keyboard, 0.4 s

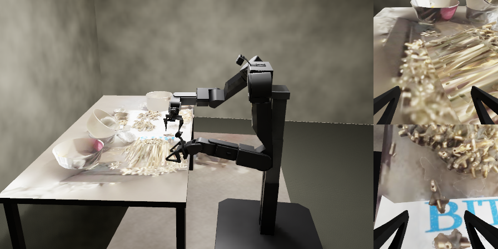R -90 755 1975, -10 80 -60, -99 -5 10, 78. L -86 743 1583, -91 39 15, 16 -1 99, 99. Camera 819, 0 34 94, 100 0 0

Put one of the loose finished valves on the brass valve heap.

R> a4 f2 s8 i1 q6 l1
